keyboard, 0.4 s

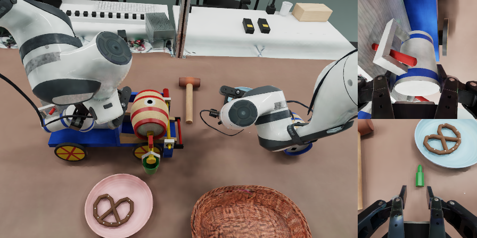R 259 689 629, 15 77 62, 97 1 -24, 36. L -241 545 469, -43 86 28, -13 25 -96, 56. Camera 745, 8 75 66, 99 -10 0

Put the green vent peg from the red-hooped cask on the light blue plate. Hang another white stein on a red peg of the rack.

R> x1 L> x40
